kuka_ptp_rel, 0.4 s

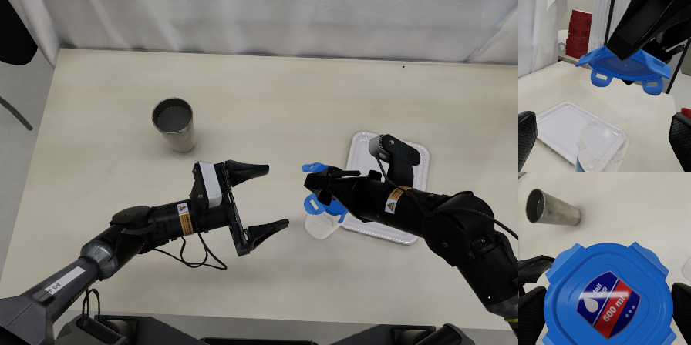R joints 30 67 -64 14 53 38, 250 -100 301, 42 50 -76, -8 -81 -58, 87. L joints -25 82 -32 60 -57 -48, 240 4 278, 31 -95 -10, -93 -32 16, 98. Camera 52 18 912, 34 1 -94, 3 -100 0

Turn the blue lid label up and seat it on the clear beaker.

R: PTP_REL {A1 7.10, A2 0.62, A3 2.03, A4 -12.93, A5 2.42, A6 7.29}
R: GRIP(77.3)
L: PTP_REL {A1 -1.40, A2 8.63, A3 1.13, A4 -2.34, A5 -1.64, A6 11.00}
L: GRIP(99.4)
